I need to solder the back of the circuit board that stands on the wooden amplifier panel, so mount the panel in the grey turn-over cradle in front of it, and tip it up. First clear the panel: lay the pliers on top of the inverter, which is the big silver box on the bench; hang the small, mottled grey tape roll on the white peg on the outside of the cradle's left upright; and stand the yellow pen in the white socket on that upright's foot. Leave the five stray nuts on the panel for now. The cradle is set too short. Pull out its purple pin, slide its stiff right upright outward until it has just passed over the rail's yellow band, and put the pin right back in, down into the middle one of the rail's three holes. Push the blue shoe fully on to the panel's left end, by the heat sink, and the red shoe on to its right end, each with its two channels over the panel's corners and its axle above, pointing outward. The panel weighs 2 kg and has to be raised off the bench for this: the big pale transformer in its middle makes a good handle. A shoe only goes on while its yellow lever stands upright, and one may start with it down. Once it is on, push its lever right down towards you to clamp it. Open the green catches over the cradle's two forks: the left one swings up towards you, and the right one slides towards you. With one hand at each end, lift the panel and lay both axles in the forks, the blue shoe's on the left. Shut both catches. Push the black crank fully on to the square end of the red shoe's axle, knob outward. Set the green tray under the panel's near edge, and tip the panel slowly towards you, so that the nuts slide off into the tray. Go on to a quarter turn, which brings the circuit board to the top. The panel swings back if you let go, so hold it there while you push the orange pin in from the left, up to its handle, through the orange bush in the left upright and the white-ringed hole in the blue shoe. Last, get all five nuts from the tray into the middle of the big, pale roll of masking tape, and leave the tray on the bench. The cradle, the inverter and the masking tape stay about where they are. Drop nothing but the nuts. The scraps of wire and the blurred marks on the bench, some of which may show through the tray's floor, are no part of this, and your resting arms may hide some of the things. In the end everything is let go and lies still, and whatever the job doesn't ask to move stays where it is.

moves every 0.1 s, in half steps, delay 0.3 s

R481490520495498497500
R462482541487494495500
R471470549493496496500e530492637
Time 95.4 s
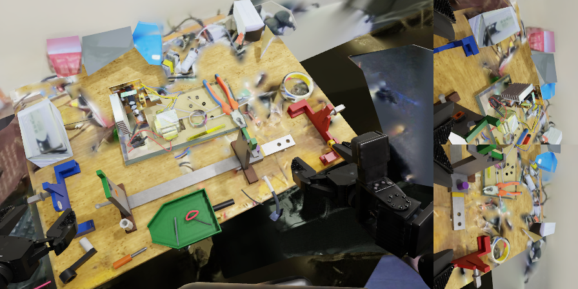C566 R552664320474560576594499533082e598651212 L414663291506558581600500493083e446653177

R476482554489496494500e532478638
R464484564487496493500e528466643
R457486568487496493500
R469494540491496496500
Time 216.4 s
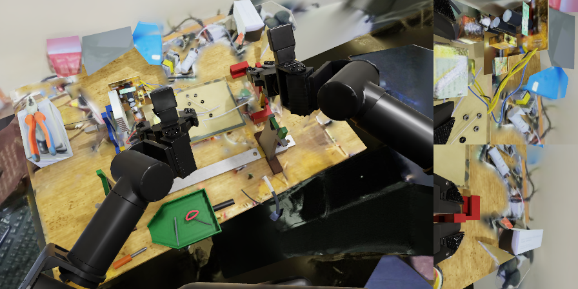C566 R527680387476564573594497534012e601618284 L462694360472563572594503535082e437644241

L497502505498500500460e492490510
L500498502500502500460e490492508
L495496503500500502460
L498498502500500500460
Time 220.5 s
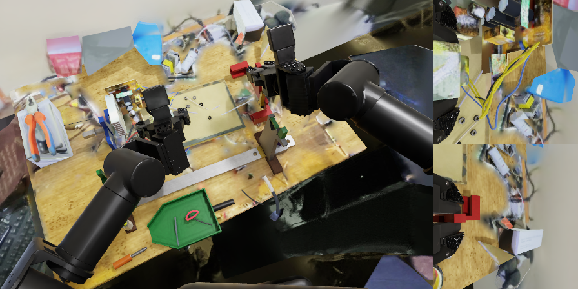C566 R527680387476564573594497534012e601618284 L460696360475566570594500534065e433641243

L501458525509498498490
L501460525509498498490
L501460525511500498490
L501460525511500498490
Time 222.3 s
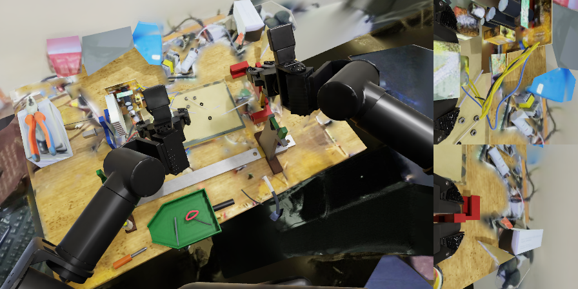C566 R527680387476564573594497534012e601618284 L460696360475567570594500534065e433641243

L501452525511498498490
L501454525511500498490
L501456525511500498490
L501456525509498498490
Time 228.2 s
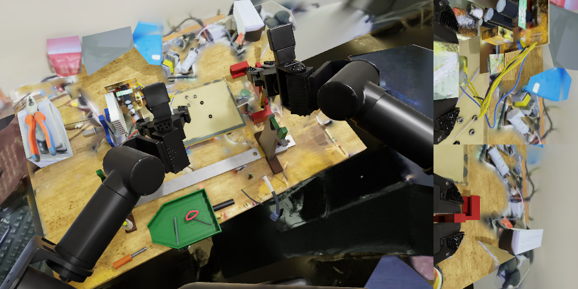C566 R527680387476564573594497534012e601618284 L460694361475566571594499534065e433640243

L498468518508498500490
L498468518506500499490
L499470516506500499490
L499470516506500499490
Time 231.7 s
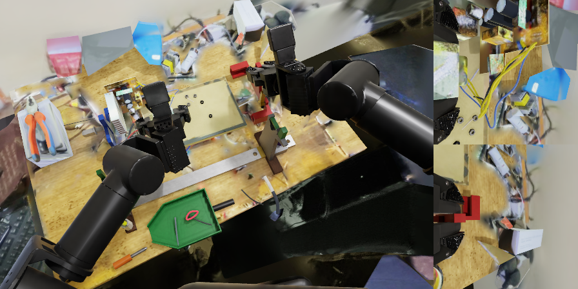C566 R527680387476564573594497534012e601618284 L461693361475566571594499534065e433640243

L500468518506498499490
L500468518506498499490
L498468518506498499490
L496470518506498499490
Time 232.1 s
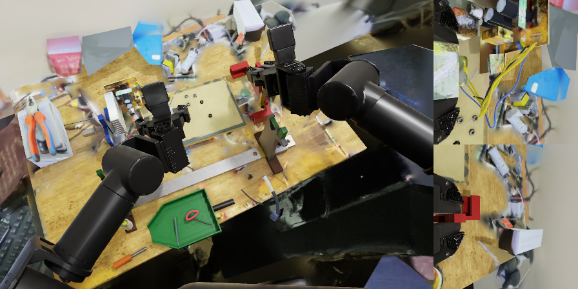C566 R527680387476564573594497534012e601618284 L460693361475566571594499534065e433640243

L496470518506500499490
L496470518506500499490
L496468518506498499490
L498468520508498500490
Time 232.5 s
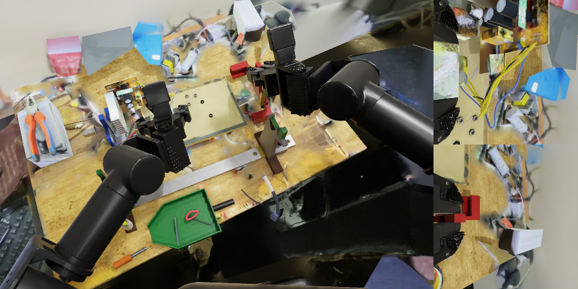C566 R527680387476564573594497534012e601618284 L461693361475566571594499534065e433640244

L498468520509500498490
L498468518507500497490
L497470516506498499490
L498468518506498499490
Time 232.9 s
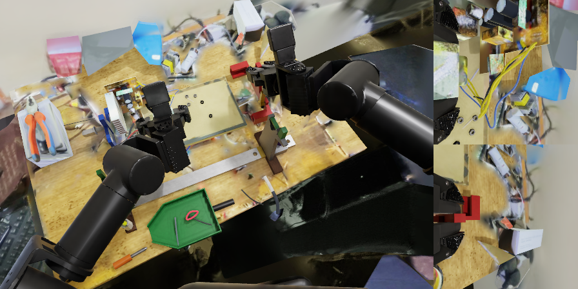C566 R527680387476564573594497534012e601618284 L461693361475566571594499534065e433640244

L498468518508498500490
L498468518508498500490
L496468518506498499490
L499470516506500499490
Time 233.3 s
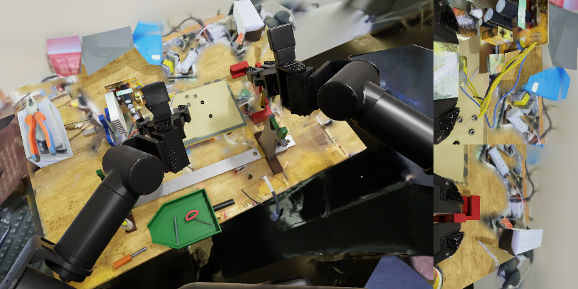C566 R527680387476564573594497534012e601618284 L461693361475566571594499534065e433640243

L499470516506500499490
L498468518506500499490
L498468518506498499490
L498468518508498500490
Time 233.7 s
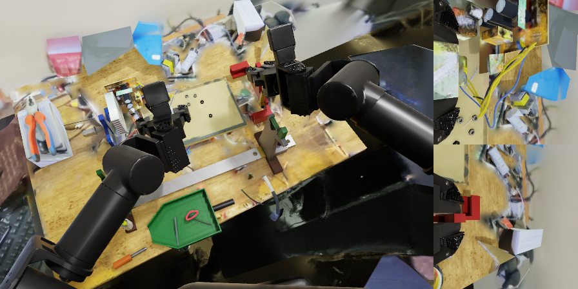C566 R527680387476564573594497534012e601618284 L461693361475566571594499534065e433640244

L498468518509498498490
L498470518507500497490
L499472516506500499490
L499470516506498499490
L498468518506498499490
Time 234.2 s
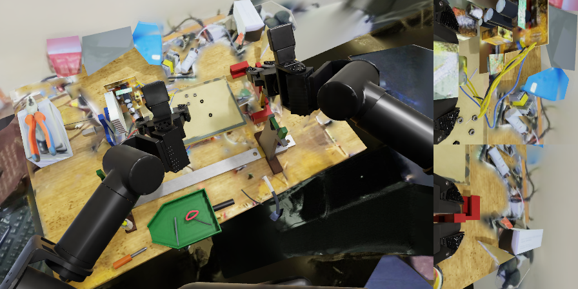C566 R527680387476564573594497534012e601618284 L461693361475566571594499534065e433640244

L498470518506500499490
L498470518506500499490
L496470518506498499490
R497500497498498502490 L496468518506498499490
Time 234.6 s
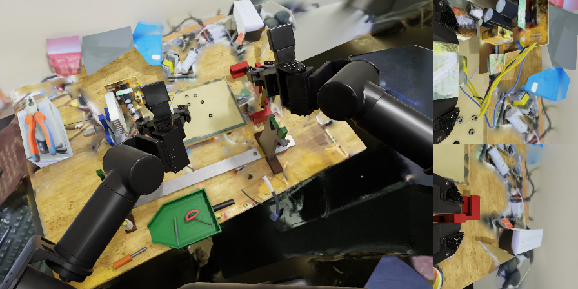C566 R527680387476564573594497534012e601618284 L461693361475566571594499534065e433640244

R491500492 L496468518508498500490
R491500492 L498468518508498500490
R488500491498500502490 L498468518506500499490
R486500491 L499470516506500499490
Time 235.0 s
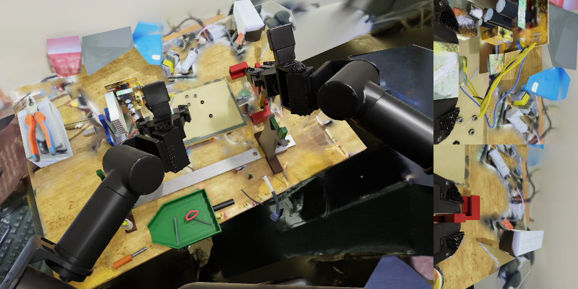C566 R527680387475565572594498534012e601618284 L461693361475566571594499534065e433640244

R486500491498500502490 L499470516506500499490
R488500491 L498468518508498500490
R485500493498500502490 L498468518509498498490
R485500493 L500470518507498497490
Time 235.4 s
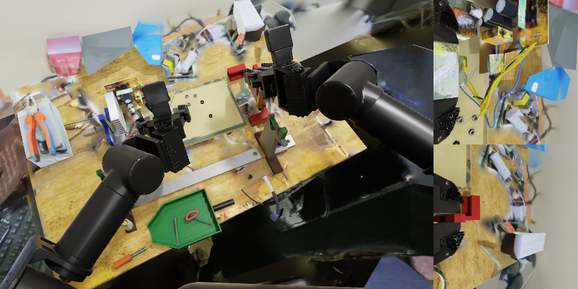C566 R525680385475566571594499534012e601619284 L461693361475566571594499534065e433640244

R487498495 L501472516506500499490
R489498496 L499470516506500499490
R483498494 L499470516506500499490
R481498492 L499470516506500499490
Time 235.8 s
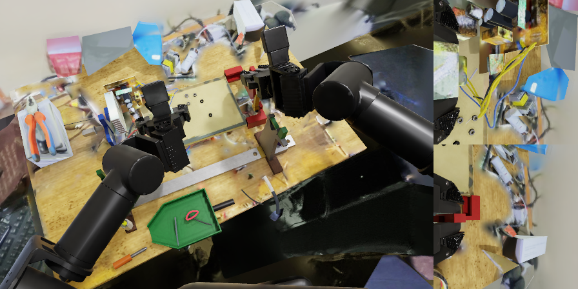C566 R523680384475566571594500534012e600619284 L460693361475566571594499534065e433640244

R479500491 L501470516506500499490
R477500491 L502470517506500499490
R475500491 L502468517507500497490
R475500491 L504468517507500497490
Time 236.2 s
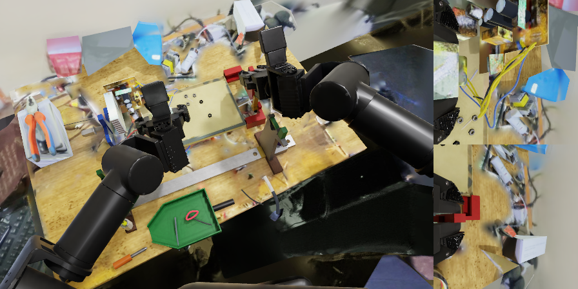C566 R522680384476566571594499533012e599619285 L460693361475566571594499534065e433640243

R472500488 L504468517507500497490
R472500488 L506468518509500498490
R468500487 L508468518509500498490
R500500500500500500490 L508468518507500497490
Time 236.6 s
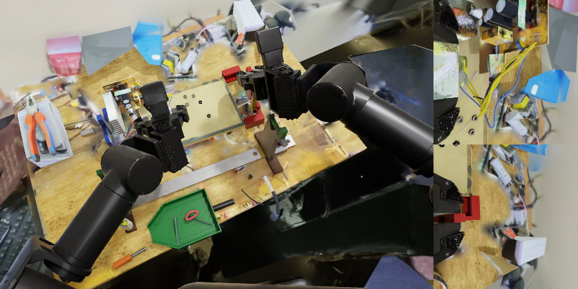C566 R521680383477566571595498532012e598620285 L459693361474566571594500534065e432640243

R500500500 L510468519507500497490
L510468519507500497490
R493500496 L504468519507500497490
R491500496 L504468519507500497490
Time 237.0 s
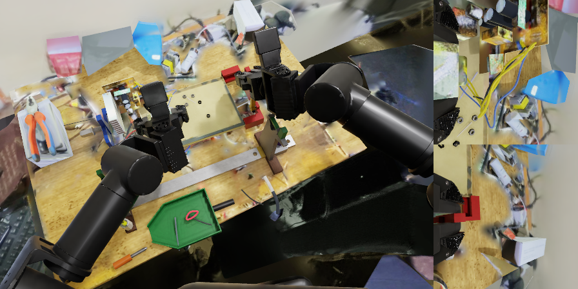C566 R520680383478566572595498532013e597620285 L459693361474566571594500535065e433640243

R491500496 L504468519507500497490
R500500500 L504468519509500498490
R506502501 L504468519509500498490
R510504502 L503472515506500499490
R506502501 L501474513
R506506501500498502490 L501474513
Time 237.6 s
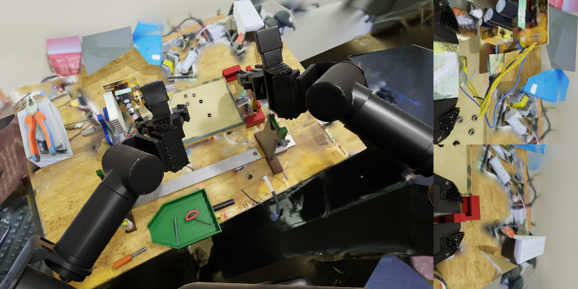C566 R521679384477566572595498532012e598620285 L460693361475566571594499534065e433640244

R506510501 L501476513
R512514501498498502490 L500478510
R510516500497496503490 L500478510
R508512500 L500480510
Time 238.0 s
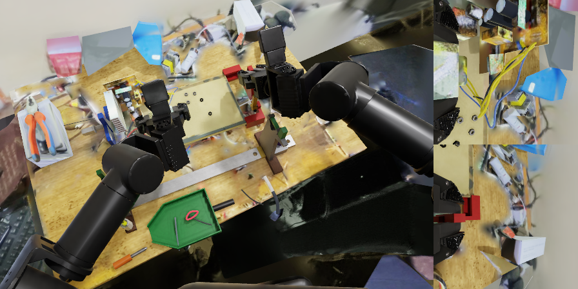C566 R522680384476566571594499533012e599619285 L460692362475565571594499534065e433640244

R506508499 L500480510
R500504498 L500480510
L500480510
L500480510
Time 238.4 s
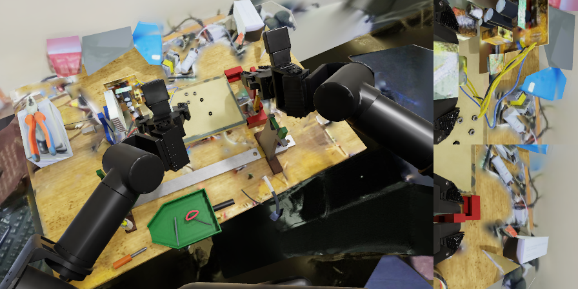C566 R524682384473566570594501535012e600619284 L460692362475565571594499534065e433640244

L498482510
L498486508
L499492504
L500496502
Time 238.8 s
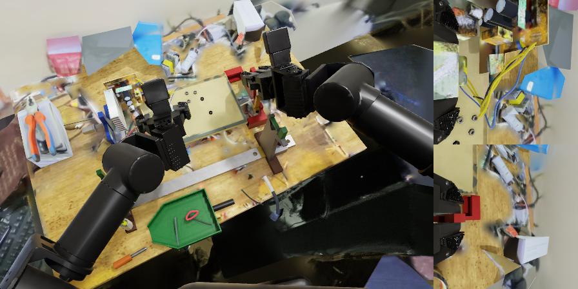C566 R524682384473566570594501535012e600619284 L461691362475565572594498534065e433640244

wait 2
R500496500
R498492502
R497486503
R497482505502500498490
R495480505
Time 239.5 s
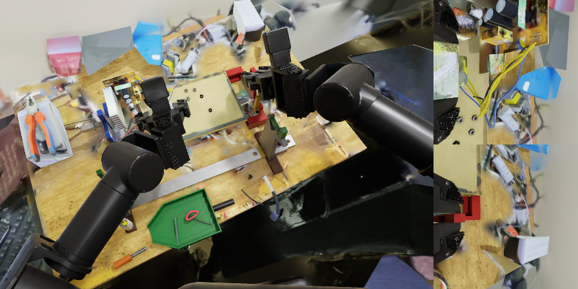C566 R524682384473566570594501535012e600619284 L460689363475564573594498534065e433640244

R495480503
R495480503502500500490
R497484505
R491488502
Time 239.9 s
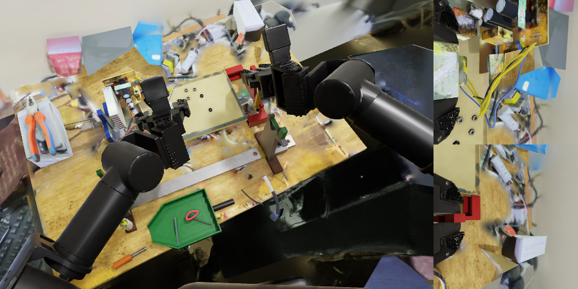C566 R524680385474566570594500535012e600618285 L460689363475564573594498534065e433640244

R488492499
R484494497
R482494496
R479494493
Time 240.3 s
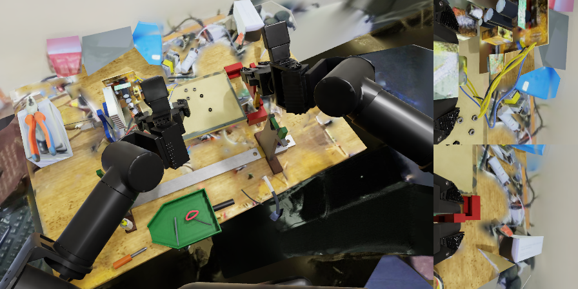C566 R523678385474566571594499535012e600618285 L460689363475564573594498534065e433640244

R475494493
R473494490
R472494490
R468494489
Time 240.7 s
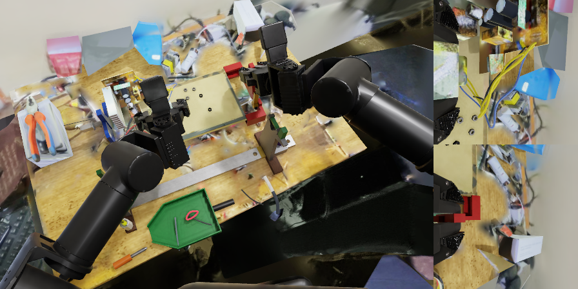C566 R522678385476566571594498534012e599618285 L460689363474564573594498535065e433640244

R464496486 L504502499
R462496486 L504502499
R500500500500500500490 L506502499
R500500500 L508502500
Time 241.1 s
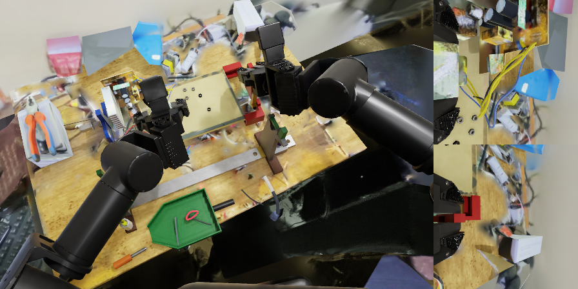C566 R521678385477566572595497533012e598619285 L459689363474564573594498535065e433640244

L510502500
R494500499 L506502499
R494500499 L506502499
R498498500 L506502499
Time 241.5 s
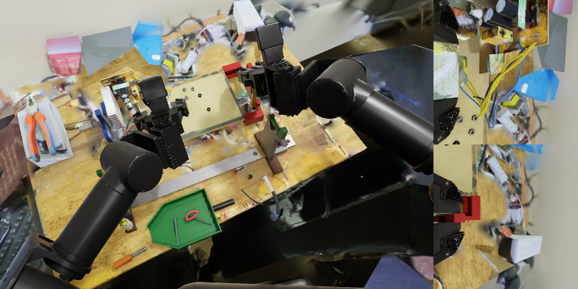C566 R521678385477566572595497532012e598619285 L459689363474564573594498535065e433640244

R503496503502496502490 L506502499
R505496503 L506502499
R505494505502498502490 L504502499
R505494505501496504490
R507494506
R507496504
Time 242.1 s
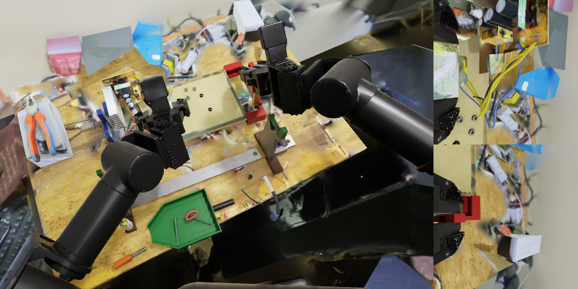C566 R523677386476565572594498534012e599618285 L460689363475564573594498534065e433640244

R502496502
R500496502
R500496502
R500496502
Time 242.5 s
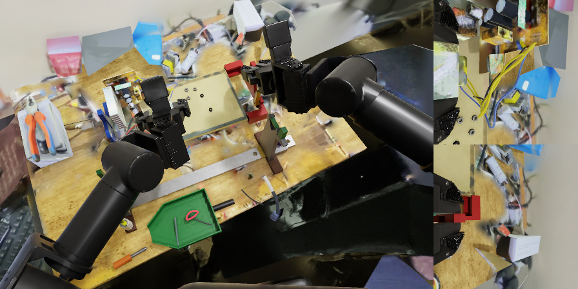C566 R524677386473565572594499535012e600618285 L461689363475564573594498534065e433640244

R500496502
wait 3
R497496497
R493494494
R489496494500502498490
R491498494
R485500493
R485500493
R481500492
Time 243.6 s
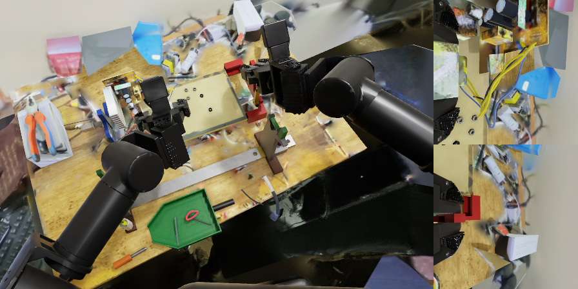C566 R523676386475564573594498534012e600618285 L460689363475564573594498534065e433640244

R483500492
R482500490
R478500489
R475500491
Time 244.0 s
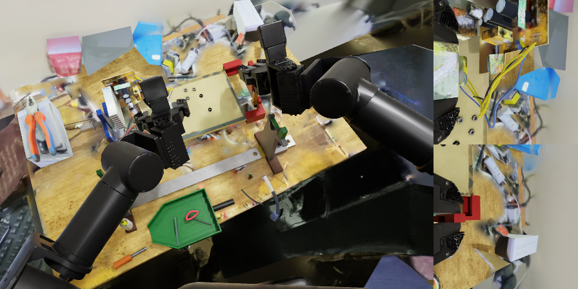C566 R522676385476564573594497533012e599618285 L460689363475564573594498535065e433640244

R479500491
R479498493
R475498491
R472498490
